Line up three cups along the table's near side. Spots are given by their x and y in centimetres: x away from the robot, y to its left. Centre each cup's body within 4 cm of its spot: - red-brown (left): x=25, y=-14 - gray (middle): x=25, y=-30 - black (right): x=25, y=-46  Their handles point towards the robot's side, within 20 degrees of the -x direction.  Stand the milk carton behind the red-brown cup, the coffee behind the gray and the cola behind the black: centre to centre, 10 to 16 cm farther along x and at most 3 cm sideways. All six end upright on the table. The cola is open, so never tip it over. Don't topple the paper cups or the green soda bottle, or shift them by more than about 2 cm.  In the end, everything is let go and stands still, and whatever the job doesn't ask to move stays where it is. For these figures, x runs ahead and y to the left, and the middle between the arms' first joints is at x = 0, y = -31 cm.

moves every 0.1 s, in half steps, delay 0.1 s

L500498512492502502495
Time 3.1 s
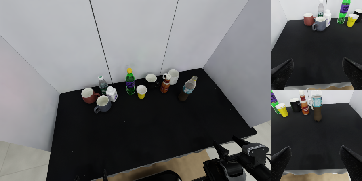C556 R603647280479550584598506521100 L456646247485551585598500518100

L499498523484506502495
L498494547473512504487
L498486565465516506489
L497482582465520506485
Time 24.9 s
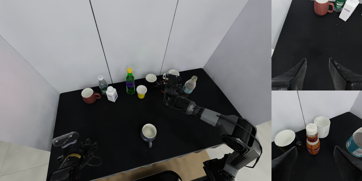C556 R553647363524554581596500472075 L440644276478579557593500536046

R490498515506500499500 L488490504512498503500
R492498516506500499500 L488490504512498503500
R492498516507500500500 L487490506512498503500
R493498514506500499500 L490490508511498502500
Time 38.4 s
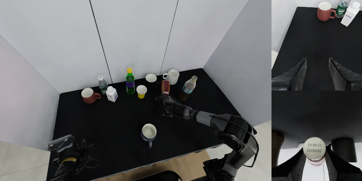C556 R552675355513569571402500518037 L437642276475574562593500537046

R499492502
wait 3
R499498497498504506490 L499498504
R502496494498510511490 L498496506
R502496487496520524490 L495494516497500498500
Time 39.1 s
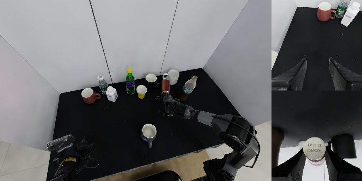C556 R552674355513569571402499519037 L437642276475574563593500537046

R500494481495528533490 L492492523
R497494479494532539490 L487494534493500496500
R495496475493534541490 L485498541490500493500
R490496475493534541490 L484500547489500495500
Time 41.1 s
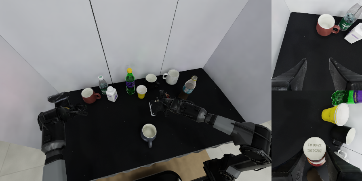C556 R533660336481582553484444581037 L422641315482584551593497537046

R439466479486522551490 L485516552
R441468480484522549490 L485516552
R443468482484522549490 L485518552
R443466484483522551490 L485518552
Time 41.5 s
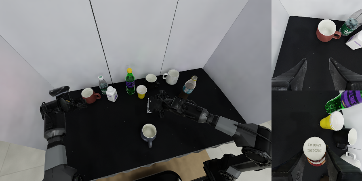C556 R527656333470581550508450586037 L419644324483585550593497537046

R443466484483522551490 L486520551499500502500
R444466487482522550490 L488520552
R444466487482524550490 L488520552501500503500
R446468488480524549490 L487520553
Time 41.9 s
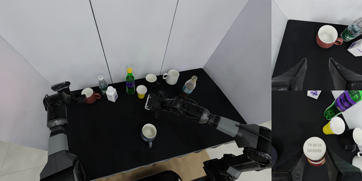C556 R521653330460579546530464588037 L416646333483585550593497536046

R447470489480524549490 L485520552502500504500
R449472493480524549490 L485518552
R451476494480524549490 L486520551502500504500
R454494496481520543490 L488516547504500505500
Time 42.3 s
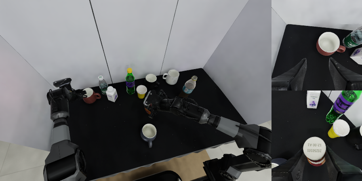C556 R515651329449574544550484585037 L412650343481584552593498536046

R462512496483518537490 L491516539
R469526499490512527490 L495510530
R477530502494508520490 L496504521
R481528504497504515490 L500502514502500504500
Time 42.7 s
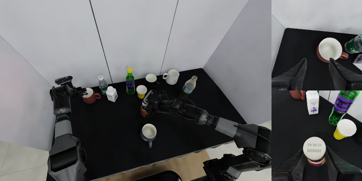C556 R513654328444571542557496582037 L410652347481583552593499536046

R481520504500504512490 L501502510
R482516505500502512490 L501504510
R484510506500502512490 L501502510
R485512505501502510490 L501502513
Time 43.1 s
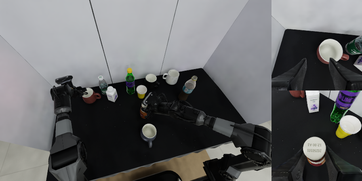C556 R512657327443571542558498581037 L410653348480583552593499536046

R485514505501502510490 L500502514
R486512507503502509490 L500502514503500502500
R486508507503502509490 L502502508
R486502507502502508490 L503502507
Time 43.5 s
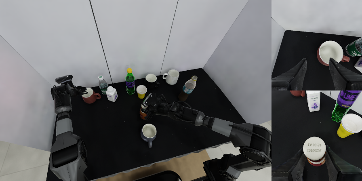C556 R512659327443571542558499581037 L410653350480582553593499536046

R487502506502502508490 L504502505
R488502507502502508490 L504502505
R488502507502502508490 L504502505
R491502503501502506490 L503502502
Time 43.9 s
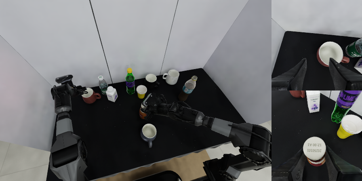C556 R512659328442570542558499581037 L410653350480582554593499536046

R494502501 L502504501
R497502501 L500504500
hold
hold
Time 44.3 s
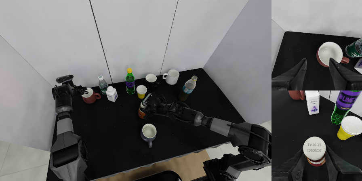C556 R511659328441568543559500581037 L410653350479582554593500536046

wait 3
R499502497500500500538 L497514512
R500500500500500500538 L495530526
R501502498498500499533 L493550536
R506506499498500496513 L491562542
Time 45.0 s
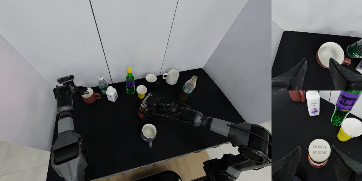C556 R510658329440567544559500581072 L409659353480583552593500536046

R506506499 L491556539
R507506497 L489558536
R508504496 L489560531
R515496491 L490546522
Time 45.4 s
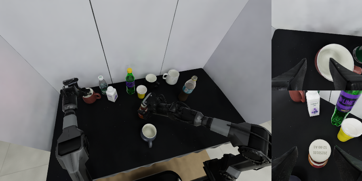C556 R510659328440567544559500581073 L408670358480583552593500536046

R519486489 L494534513
R529472481 L497518505502500501460
R536464474 L498506503502500501460
R540456471 L498500503502500501468
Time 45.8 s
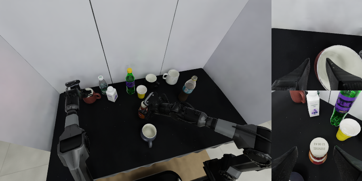C556 R513653326440567544559500581073 L407675360479582553593500536013

R540452471 L499498502500500500488
R537448472 L499500502500500500491
R534442474 L499500502500500500491
R522460481 L499500502500500500491
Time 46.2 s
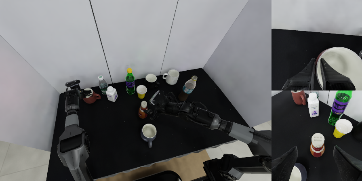C556 R519644322441568544559500581073 L407675360479582553593500536010

R512478489 L501478498
R506498494 L501462496500504500491
R504504498 L501454496
L503446492502510501491
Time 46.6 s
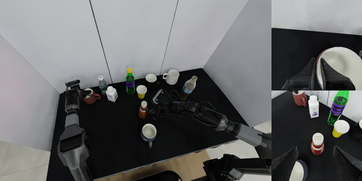C556 R520641321441568544559500581073 L408675359480584551594501535010

L502438494507512500491
L502436497509512501491
L498430496511510502491
L496428495512508503491
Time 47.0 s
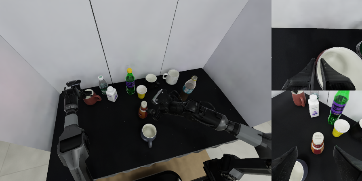C556 R520641321441568543559500581073 L409674358484586549596501528010

L495428497513508502491
L497430498513508502491
L498436496512508500491
L497442498511504502491
